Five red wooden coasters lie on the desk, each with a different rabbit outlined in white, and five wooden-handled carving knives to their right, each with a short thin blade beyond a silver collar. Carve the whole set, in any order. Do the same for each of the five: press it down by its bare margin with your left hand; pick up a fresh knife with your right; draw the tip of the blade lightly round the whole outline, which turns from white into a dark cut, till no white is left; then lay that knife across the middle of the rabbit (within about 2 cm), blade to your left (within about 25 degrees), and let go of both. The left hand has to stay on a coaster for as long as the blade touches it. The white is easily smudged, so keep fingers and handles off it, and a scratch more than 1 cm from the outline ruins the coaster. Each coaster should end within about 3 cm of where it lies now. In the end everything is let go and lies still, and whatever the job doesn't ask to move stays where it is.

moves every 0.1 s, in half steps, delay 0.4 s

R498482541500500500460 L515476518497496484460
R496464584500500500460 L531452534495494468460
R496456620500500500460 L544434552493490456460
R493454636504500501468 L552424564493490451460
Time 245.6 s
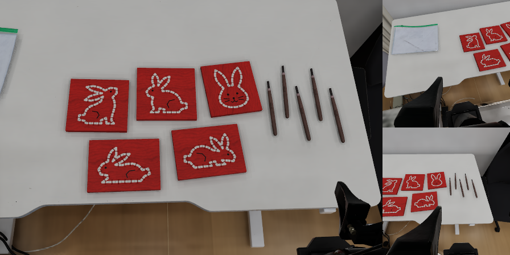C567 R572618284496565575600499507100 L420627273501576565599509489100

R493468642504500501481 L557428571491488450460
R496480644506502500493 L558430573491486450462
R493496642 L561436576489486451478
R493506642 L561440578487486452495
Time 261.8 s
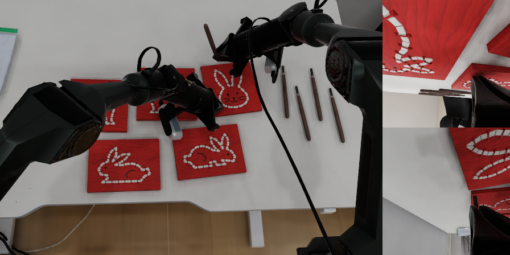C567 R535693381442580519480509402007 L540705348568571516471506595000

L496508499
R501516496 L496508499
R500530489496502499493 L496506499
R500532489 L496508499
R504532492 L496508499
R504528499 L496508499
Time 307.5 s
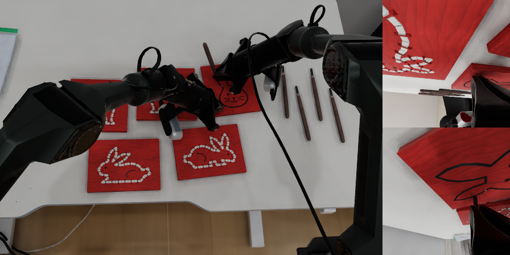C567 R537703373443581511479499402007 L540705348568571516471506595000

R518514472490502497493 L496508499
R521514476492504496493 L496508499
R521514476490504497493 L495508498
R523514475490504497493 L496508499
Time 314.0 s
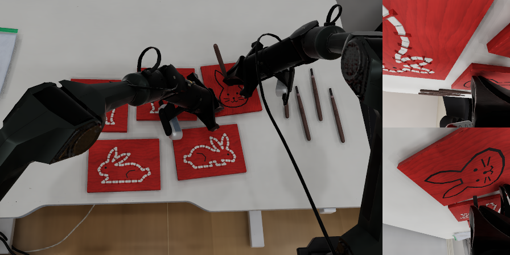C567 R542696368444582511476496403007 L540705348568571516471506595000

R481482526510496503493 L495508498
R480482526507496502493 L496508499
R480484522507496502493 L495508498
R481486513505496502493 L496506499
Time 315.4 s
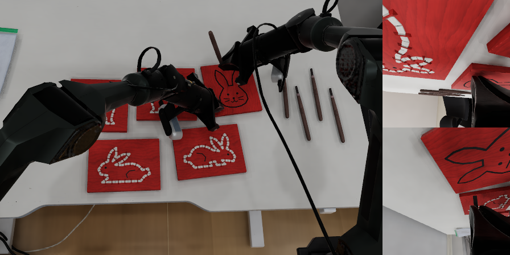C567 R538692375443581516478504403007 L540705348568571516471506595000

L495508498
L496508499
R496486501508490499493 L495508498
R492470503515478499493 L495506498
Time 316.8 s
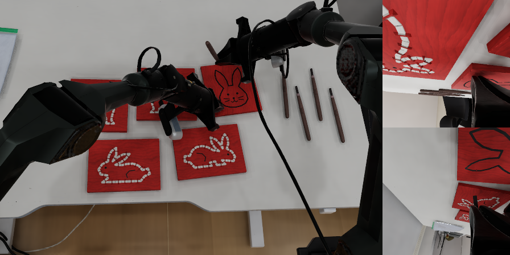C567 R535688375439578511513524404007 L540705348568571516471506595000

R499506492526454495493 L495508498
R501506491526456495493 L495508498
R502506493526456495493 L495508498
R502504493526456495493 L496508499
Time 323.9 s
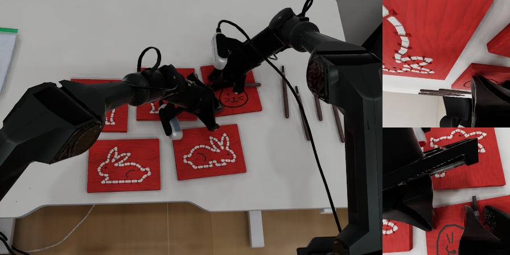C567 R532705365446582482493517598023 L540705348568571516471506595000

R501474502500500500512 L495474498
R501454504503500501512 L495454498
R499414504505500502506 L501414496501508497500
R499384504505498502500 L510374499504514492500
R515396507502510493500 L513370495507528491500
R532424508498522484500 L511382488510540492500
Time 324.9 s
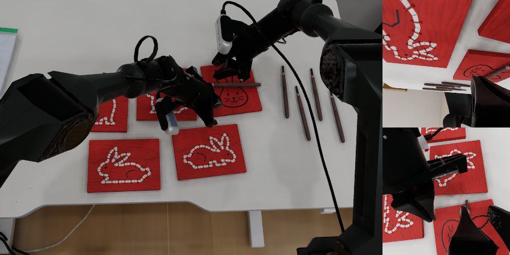C567 R532688366447584485496515599034 L538696347568572513476505597000

R564502520500542475500 L482446472508554497500
R564500520501544474500 L480446473509554497500
R566500519504544475500 L475446473507554495500
R566500519507544476500 L474450473507554495500
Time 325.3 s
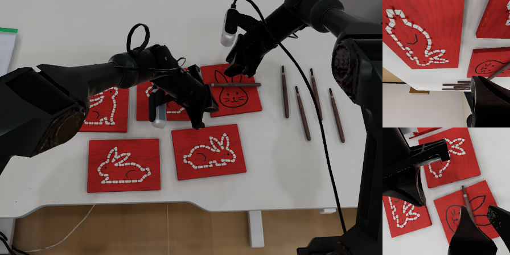C567 R539686367459591491517518597034 L533694340567574496501504600000

R567500521507544478500 L469450473506554494500
R567500523510544480500 L465454472504554494500
R566498525512546481500 L460464470502554495500
R566496525515546482500 L456470471502554495500
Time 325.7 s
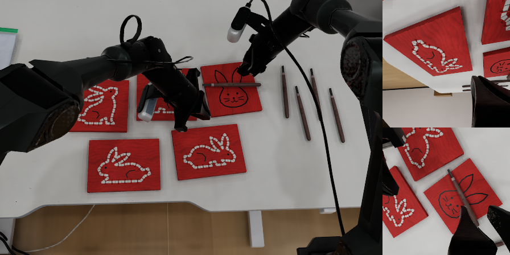C567 R548687369471596498541514590034 L527693335564574480528502596000

R564494526518546485500 L458488477501546496500
R564492526521546486500 L464504481499538496500
R561492527524544489500 L475502496501522496500
R559490528525544491500 L484496510501510497500
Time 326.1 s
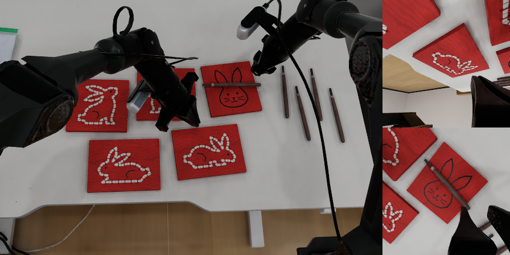C567 R557688371483598506562506578034 L519692330557574464553501585000

R551488531527542497500 L496482518503504497500
R545486531530542500500 L500474519505502496500
R537486532532540506500 L505466513502504495500
R532486531533540510500 L506464511502504495500
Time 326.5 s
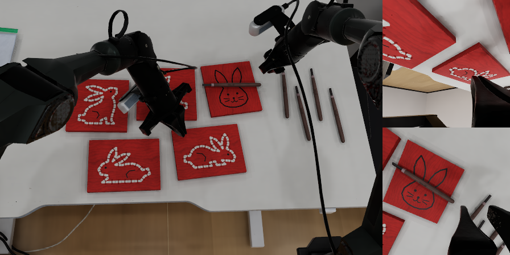C567 R565689373494598518579494561034 L512698326550573453566503575000

R528486531534538513500 L506462511502504495500
R527484529537538515500 L507462508502504495500
R525484527536536517500 L507460508502504495500
R522482526536536519500 L507460508502504495500
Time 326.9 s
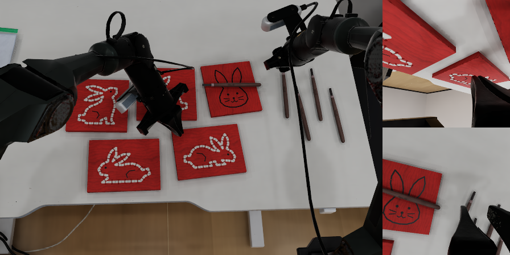C567 R571689376499595532591487540034 L511700328550573454566503575000

R515492518533532522500 L507464508502504495500
R509502507530526525500 L505470509
R507522491517516517500 L504480505
R510542473506510511500 L501492502
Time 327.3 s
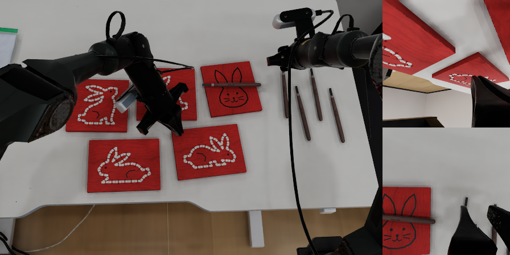C567 R574689379501588547598489519034 L511700328550573453566503575000

R509546471497504503500
R510540475
R511524488
R509516495
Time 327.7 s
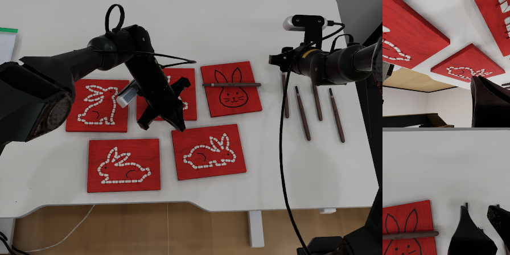C567 R575689379499582558600499504034 L511696329551573454567500574000

R508508499
R507506502
R507504502
R507504502
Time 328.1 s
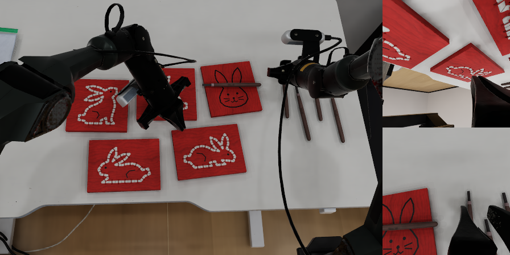C567 R576695375498583556600499504034 L511695329551573454567500574000

R507504502
R507504502
R507502502
R504502501
hold
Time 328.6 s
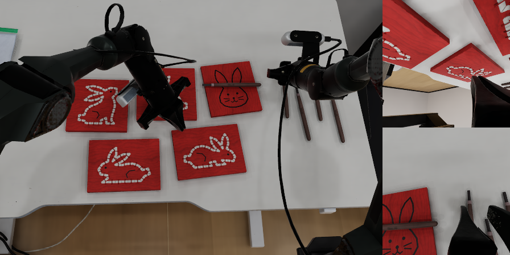C567 R576695374498583556600500503034 L511695329551573454567500574000

hold
hold
hold
R500514511 L501524497
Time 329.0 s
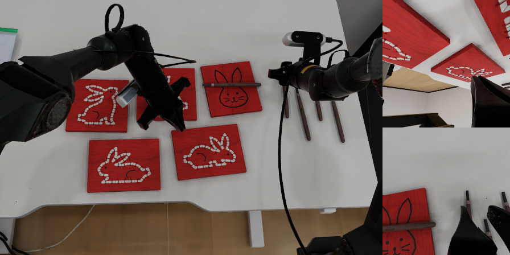C567 R577696374499582557600500503034 L511696329551573454567500574000

R501526521 L503544497
R499524522 L501544497
R499520528 L502542499
R500520530 L504532505
R500520530500500500500 L507526508
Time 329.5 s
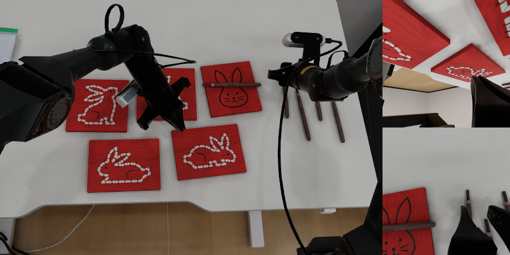C567 R577698375499583556600500503034 L511696329551572453567500574000

R498520520 L505522509
R500518511 L505518507
R498518505 L505514507
R498516505 L505512507
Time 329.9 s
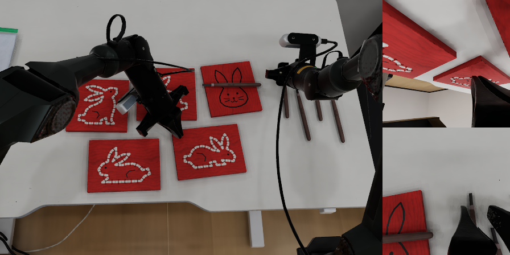C567 R577702378499583556600500503034 L511702327550572452568502574000

R498510507 L505510507
R497508510 L505514507
R498508511 L505516507
R498504511 L505514507
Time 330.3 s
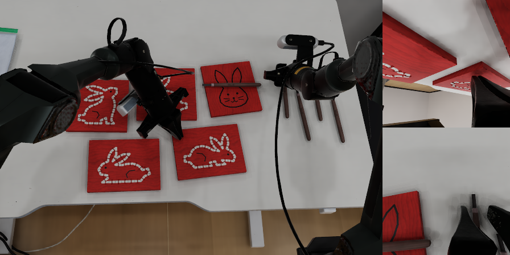C567 R577706379499583555600500502034 L511704327550572452568502574000

R498498511 L503514508
R497498510 L502514506
R496498508 L501514504
R498498507 L501514504
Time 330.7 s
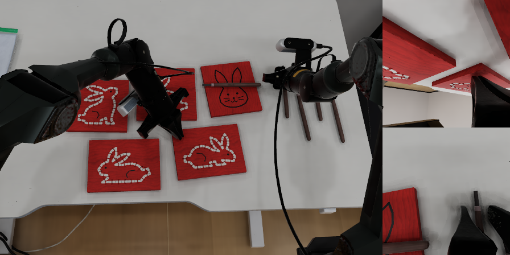C567 R577708378499584555600500502034 L511705327551572453568501574000

R498498507 L501514504
R498498505 L501512504
R497498503 L499512503
L498510501
L498510501
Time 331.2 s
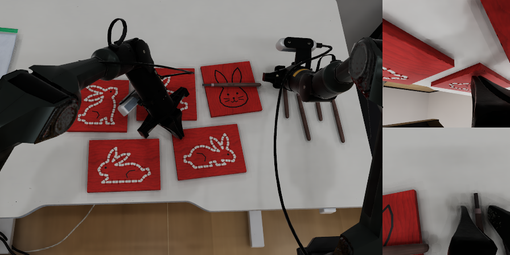C567 R577708379499583556600500502034 L511705328551572453568501574000

L498510501
L498508501
L500508500
L498510501
L498508501
L498508501
L498510501
L498508501
R500500500500500500466 L498508501
R501500502500500500466 L498510501
R501500502500500500480 L500510500
R500500500500500500493 L500508500
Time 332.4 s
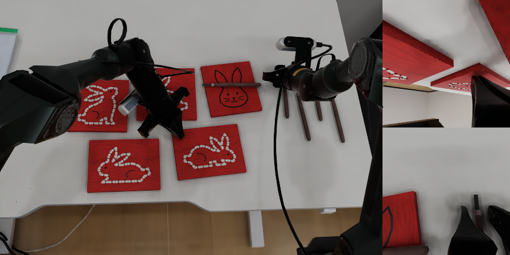C567 R577708380499583556600500502034 L512705328551572453568501574000

R500500500500500500493 L498508501
R500500500500500500493 L498510501
L498510501
L498508501
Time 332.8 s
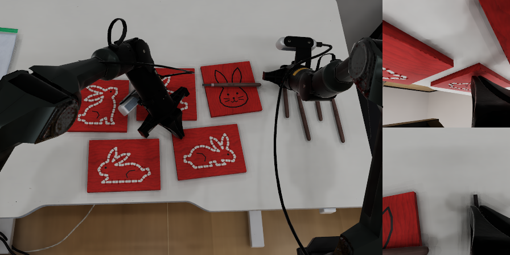C567 R577708380499583556600500502008 L512705328551572453568501574000

L498508501
L498508501
L500508500
L498508501
L498508501
L498508501
L498508501
L500508500
L498508501
L498508501
L500508500
R500476500 L498508501
R500450500 L498508501
R499408496 L498508501
R498378494498502501493 L498508501
R473396471487510507493 L498508501
R450426450477518514493 L498508501
R422466428468522524493 L498508501
R407490416465522527493 L500508500
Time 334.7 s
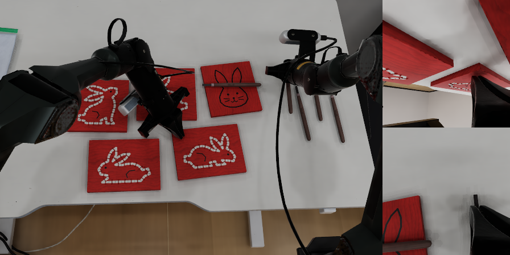C567 R577700380499583556600499502007 L512705328551572452568501574000

R401500412464520530493 L498508501
R400500410464522530493 L498510501
R403498407461522529493 L498508501
R406498402460522525493 L500508500
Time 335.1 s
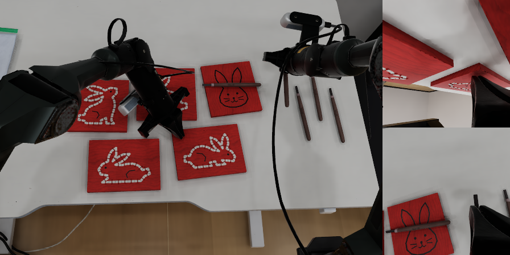C567 R569687374497588547600507493007 L512705328551572452568501574000

R410496396459522523493 L498508501
R411496391459524521493 L498508501
R407492393459522523493 L498508501
R403490394459520523493 L500508500
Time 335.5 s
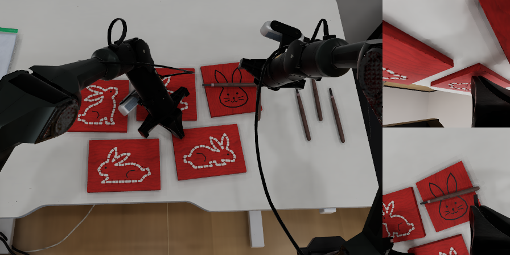C567 R553687361487595529596519480007 L512705328551572452568501574000

R396488399461518529493 L500508500
R393486402464516532493 L498508501
R394494404464516532493 L498508501
R395504406466516529493 L498508501
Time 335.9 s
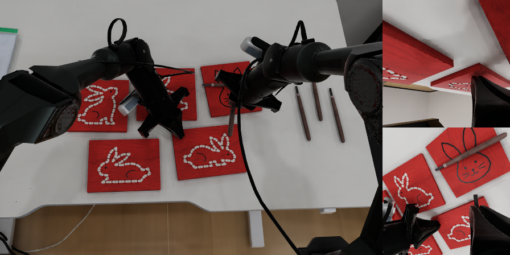C567 R538686346478597511591524465007 L512705328551572452568501574000

R429526419474508516493 L498508501
R464548428479502501493 L500508500
R493552443485496493493 L498508501
R504544456490494491493 L498508501
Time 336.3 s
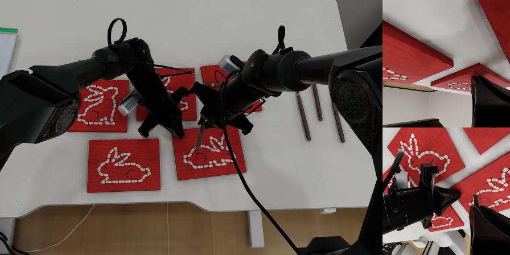C567 R521684333463593497582531452007 L512705328551572452568501574000

R507530472495496493493 L498508501
R507522478496498495493 L500508500
R507514483 L498508501
R505510485 L498508501
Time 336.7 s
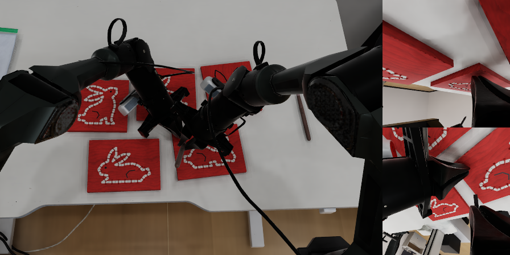C567 R513690323460591487581528448007 L512705328551572452568501574000

R506508487 L498508501
R507508489 L498508501
R507508489 L500508500
R507508489 L498508501
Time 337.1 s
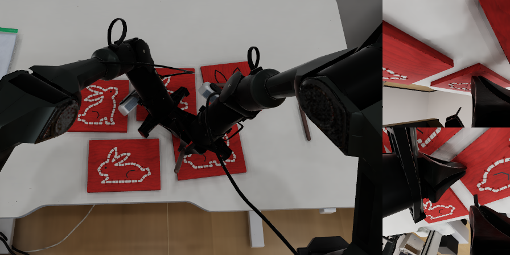C567 R513692322462591487582527449007 L512705328551572452568501574000

R507508491 L498508501
R504504494 L498508501
R501502497 L498508501
L498508501
L498508501
L498508501
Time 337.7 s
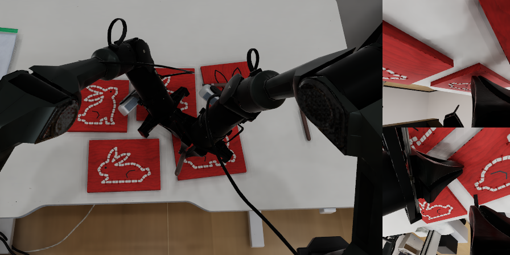C567 R514693321462592485582525449007 L512705328551572452568501574000

L498508501
R497514499497498497493 L498508501
R495526498494498496493 L500508500
R496524499 L498508501
R495520504 L498508501
R496518506 L498508501
R494512508 L498508501
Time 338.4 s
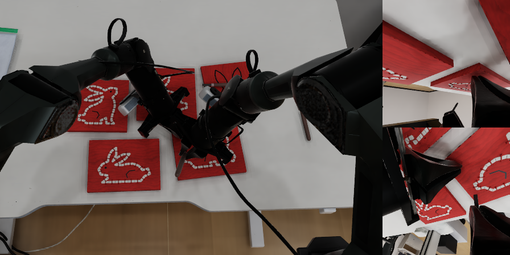C567 R514695320463592484582524448007 L512705328551572452568501574000

R494510508 L498508501
R493510511 L498508501
R493512511501498502493 L498508501
R493512511500498500493 L498508501
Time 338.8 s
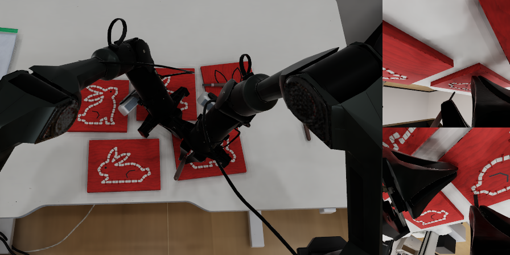C567 R514699319465592481583521448007 L512705328551572452568501574000

R494512508 L498508501
R496508506 L498508501
R496504506 L498508501
R496502506 L500508500
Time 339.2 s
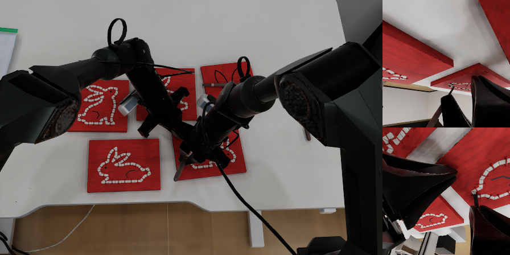C567 R514701319465592481583520448007 L512705328551572452568501574000

R496502506 L498510501
R496502506 L498508501
R496502506 L498508501
R496502506 L500508500
R498502505 L498508501
R499502504 L498508501
L498508501
L498508501
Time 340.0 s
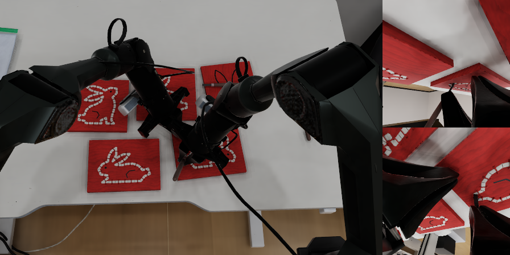C567 R514703319465592481583520448007 L512705328551572452568501574000

L498508501
L498508501
L498508501
R501504496497500499493 L498508501
